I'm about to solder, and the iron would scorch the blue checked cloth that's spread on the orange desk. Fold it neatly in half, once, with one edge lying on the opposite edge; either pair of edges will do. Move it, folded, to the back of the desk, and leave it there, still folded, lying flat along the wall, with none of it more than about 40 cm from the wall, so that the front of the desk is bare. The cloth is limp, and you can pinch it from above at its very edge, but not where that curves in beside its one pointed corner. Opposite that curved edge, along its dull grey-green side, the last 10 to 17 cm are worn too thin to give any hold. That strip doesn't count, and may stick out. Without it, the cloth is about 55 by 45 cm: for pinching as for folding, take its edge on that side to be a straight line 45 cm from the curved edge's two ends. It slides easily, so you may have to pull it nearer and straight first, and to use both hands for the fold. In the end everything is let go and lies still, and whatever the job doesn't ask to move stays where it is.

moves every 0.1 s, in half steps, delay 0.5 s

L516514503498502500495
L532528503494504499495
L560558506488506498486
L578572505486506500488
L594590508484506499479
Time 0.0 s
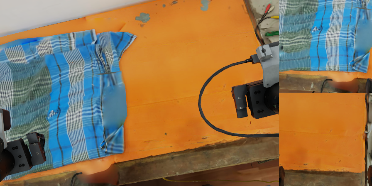C571 R546636295490587548598499522098 L411638267487587548597501524098

L600598511482504499485
L597606512480502501475
L595612516478502500482
L590622519474504500479
L588630519470506499488
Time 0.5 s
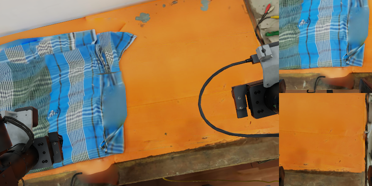C571 R546636295490587548598499522098 L423649269492591541599502515079

L579628515468508499494
L571626512466512498500
L554612507466512496500
L541602499468512495500
L523576494478508496500
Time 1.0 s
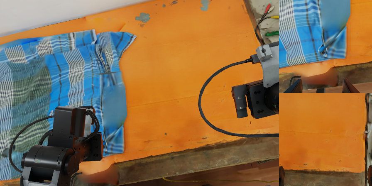C571 R546636295490587548598499522098 L446672270497597525600503502043

L514560488486506498500
L506534487492504499500
L504520487494504499500
L500512486494502499500
L499510484492502501500
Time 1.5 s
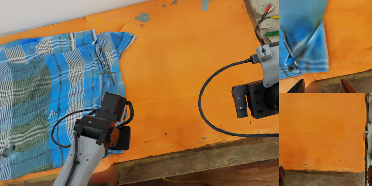C571 R546636295490587548598499522098 L458695274498600505600502493040

L499510480490502500500
L497510479490502500500
L497508479490502500500
L497508481492502501500
L498504486494502501500
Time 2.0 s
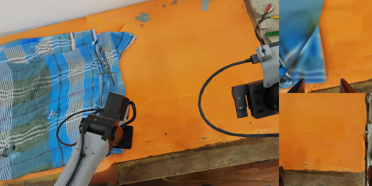C571 R546636295490587548598499522098 L459700275499600505600501492040

L497502491
L499500496
hold
hold
hold
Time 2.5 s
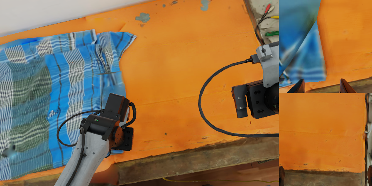C571 R546636295490587548598499522098 L459701273500600502600501491040

hold
L499518504
L497536504
L497552506
L500554512
L503546519506500499500
L504538523509500497500
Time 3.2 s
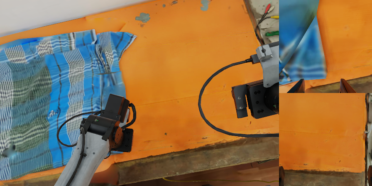C571 R546636295490587548598499522098 L459701272499600500600501490040

L504528523511498498500
L505522519511498498500
L503516519509498497460
L503512517509498497460
L506512513505498497481
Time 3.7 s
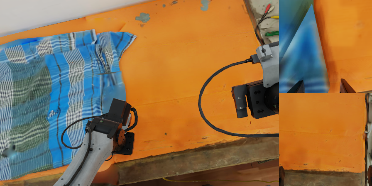C571 R546636295490587548598499522098 L458711270498600496599502490040

L500514512504496499492
L498514512504496501492
L498514512504496501492
L498512512504496501492
L500510512504496499492
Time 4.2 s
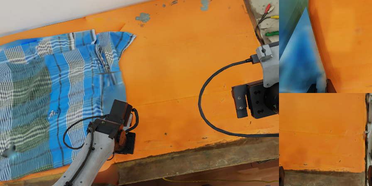C571 R546636295490587548598499522098 L459713270499600498599501488009

L500510512504496499492
L500510510504496499492
L498510510
L498510510
L498508510
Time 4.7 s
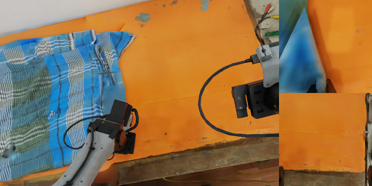C571 R546636295490587548598499522098 L459713271499600498599501488009

L498508510
L498508510
L498508510
L498508510
L498508510
L498508510
R498512510498504500500 L501502508
R496522522496508501500 L503494507
R493542539491514503490 L508490503504500501492
R489556553487520504490 L511486498504502501492
R487570567485526506484 L515486494504504499492
R488576573485532506489 L520486491504508499492
R489580577485536506483 L524486488505510497492
R489582579485540506489 L532488481503514496492
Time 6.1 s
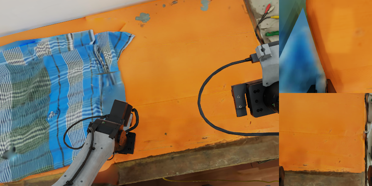C571 R546638296491588547598499520096 L459713271499600498599501488009

R489584579485542506482 L534488477503518496492
R489586575483544505487 L535488475501520496492
R490584573483546505480 L535488473501522494492
R490578573483548505486 L533490471501524494492
R490576571483550505491 L536490468501530494492
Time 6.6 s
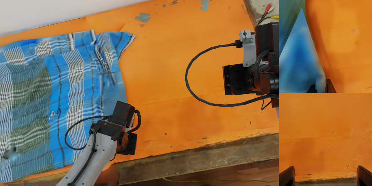C571 R543653309495593537600503507071 L460713270497600500599503486009

R489580567481552507500 L538490466499534496492
R491584555477554506500 L540490466499538496492
R490586545473556506500 L539490464499540496492
R491578527471554505500 L535490463499540496492
R492570513470552507500 L534490467499540496492
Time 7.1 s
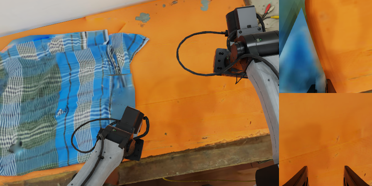C571 R541673323499597522598505481042 L465713266497600501597503477009

R494558497473542506500 L531494471499538496492
R495550491477532504500 L529498472499536496492
R496540485483522503500 L524498476499534494492
R498534486488514502500 L522500477499530494492
R498524488490508500500 L517498481497524493492
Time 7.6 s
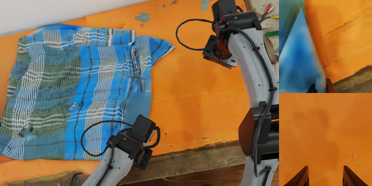C571 R539690337501600510588504452041 L470713261497600501591503459009

R498522486490506500500 L515498482497518495492
R499520484490504500500 L515496484497514495492
R501520484490504500500 L513496484497512495492
R501518484490502500500 L513496484497512495492
R499518484490502500500 L513496484497510495492
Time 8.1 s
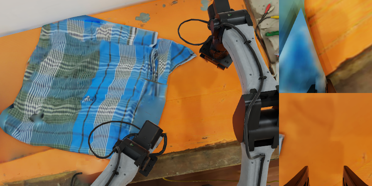C571 R538698338499600502580502440041 L473713259497600502584504445009

R499516484490502500500 L511496486497508495492
R500514486492502499500 L508496487497506495492
R502506488494502499500 L508496487497506495492
R501500494 L508496489497506495492
L506498491497504495492
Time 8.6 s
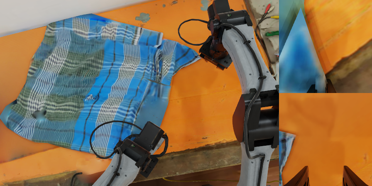C571 R538698338499600502579502439041 L474713258497600502582504442009

L503498494
L503498496
hold
R501498504
R501498504
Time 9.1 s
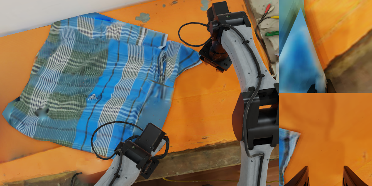C571 R538700336499600498578500438041 L475713257498600502580502440009

R499498504
R499496504
R499496504
R491506517502496500500
R483516528502492500500
R478532533500488500500
R475542528498484500500
R477544518498486500500
R484540513500488500500
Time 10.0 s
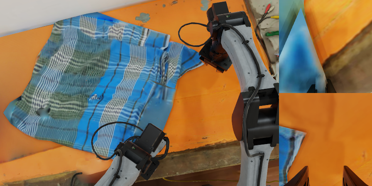C571 R538701336499600498578499438041 L476713256500600501579501439009

R490534511502492500500
R492530513504494501500
R495530507502494500500
R494532501500494500500
R494526497500494500460
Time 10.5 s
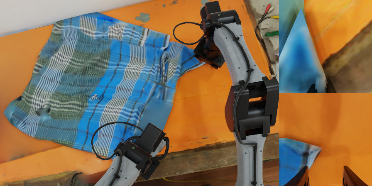C571 R535708341499600497581499441041 L476713256500600501579501439009

R494520497500494500460
R501520492496496497482
R499526496496500499493
R496524497498500502493
R496524497498500502493
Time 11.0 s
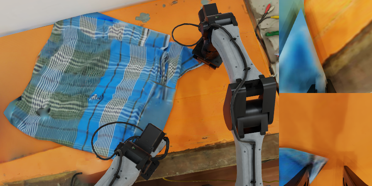C571 R534711343499600499581500442030 L476713256500600501579500439009

R496524497
R497522495
R497522495
R497520495
R497520495
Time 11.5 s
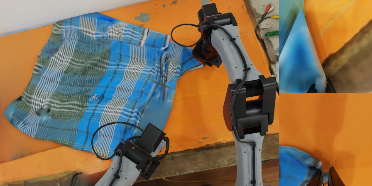C571 R534711343500600499583500444009 L476713256500600501579500439009

R497520495
R497520495
R497520495
R497520495
R497520495
R497520495
R497520495
R497520493
R505510483 L498494486
R511498469 L499488471
R523496447496508501493 L491486458
R529494426496512501493 L486486449
R541492414496520499493 L477488454498506502492
R550490409494524499493 L474488463498510502492
R554488410494530499493 L470490475500516500492
R556484410494532499493 L466488484500520500492
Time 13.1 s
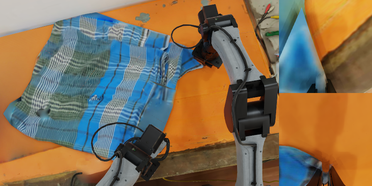C571 R534711342499600500583501444009 L476712255500600501579501439009

R556478408496534497493 L463488492502524500492
R554474410496536497493 L462486500502524500492
R552470409497536495493 L463486504504526501492
R549466411499536496493 L464484510504526499492
R547460413501536496493 L467482513506526499492
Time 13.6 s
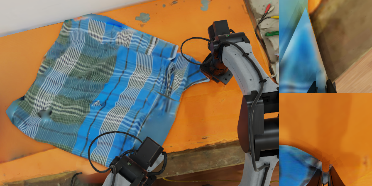C571 R540710327497600500576502436009 L473710246500600499573500432009

R545456414503536496493 L469482517506528499492
R543452414505536497493 L472478522506528499492
R541452412505536497493 L474476524506528499492
R538452409503536496493 L478470525508528499492
R538450407503536496493 L479464527509530497492
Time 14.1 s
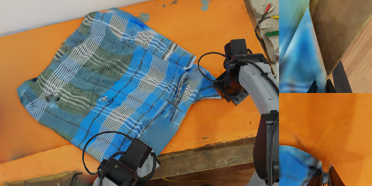C571 R548710309497600497562499421009 L466707244500600497559498419009

R533448402501536496493 L480456525508530499492
R532446396499536496493 L482454525508530499492
R526440393497534495493 L485446516506530499492
R525436389496534497493 L488440510506528499492
R521422390494526497493 L493422491506522501492
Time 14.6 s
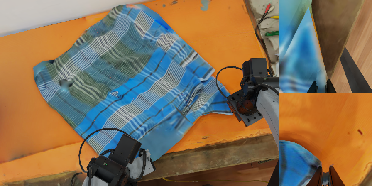C571 R555704293497600499544501410009 L461704245500600496542496409009

R518410393494520497493 L498410473506516501492
R511390409496512497493 L501390458508508503492
R511372423500506498493 L500378451508502503492
R504354450512502500493 L497364467513498504492
R499348469518500503493 L493358481517496505492
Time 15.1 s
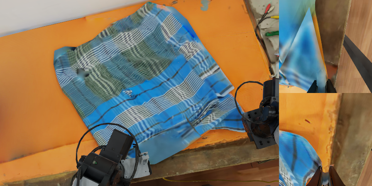C571 R560694276497600502525503403009 L459696248501600498524498403009

R489354506523498506493 L483364517521496508492
R480364535527498507493 L474374546525494510492
R473398575521498506493 L469406588518496511492
R469424602515500505493 L464434618512498510492
R465456624508502503493 L461470635505502509492
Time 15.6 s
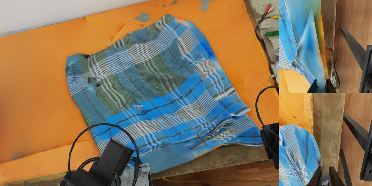C571 R564672265498600506518507402009 L460672244501600508518507402009

R469476635506504501493 L464490644501508506492
R471500637502506498493 L467516647495510503492
R475512636501506496493 L469532651494510501492
R479530626497506495493 L474554640490510498492
R482542619495506493493 L478568632486510498492
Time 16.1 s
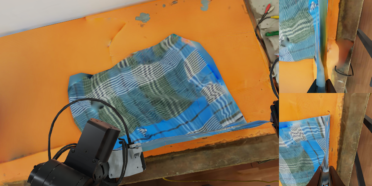C571 R560651280494598519519520404009 L457651259498598521523521405009

R488554593489506492493 L482580607483508495492
R491560576485504491493 L483590586479508494492
R496562550485502491493 L489590555477506494492
R498558534485502491493 L491584541477506494492
R499546530491500492493 L492574535483506495492
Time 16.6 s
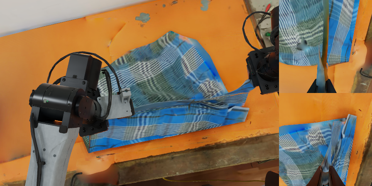C571 R554659309494599510519511403009 L451657287497599514523514404009

R497538540497500493493 L492566535487504496492
R493524552505498495493 L488550545494502497492
R491514563511500498493 L486542557500502498492
R490518573514500500493 L485540566504502499492
R489524575516500501493 L485542566506504501492
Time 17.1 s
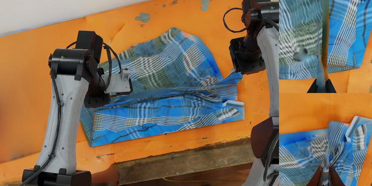C571 R552678323497600495518496402009 L448676303499600500521500402009

R487538575520500501493 L483552566510504502492
R487548579524498502493 L482560568513502504492
R481558590528498503493 L477568579521502506492
R477566602532500503493 L471578599530502505492
R467558614540500505493 L460574617539502507492
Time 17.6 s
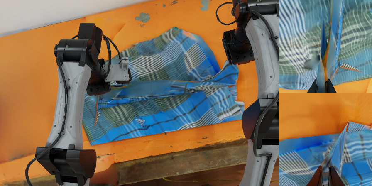C571 R550685334498600498518498402009 L446685316500600502521502402009

R459542623547500508493 L451562632547502508492
R453518632557500510493 L444540643557502510492
R451504636561502510493 L441524646561504512492
R448494639563502511493 L438510652565504513492
R447486645563504511493 L437498660567504513492
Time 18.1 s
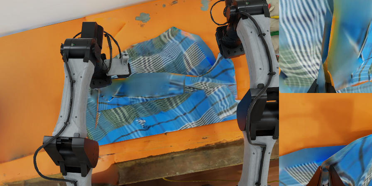C571 R547697347496600508518508402009 L444695326498600509520509403009

R449482644561504510493 L439496658565504513492
R454478638559504510493 L444496655562504515492
R465474624553504509493 L451490644560506514492
R473476611547504508493 L460490631555506513492
R481486588537504506493 L470496606545504512492
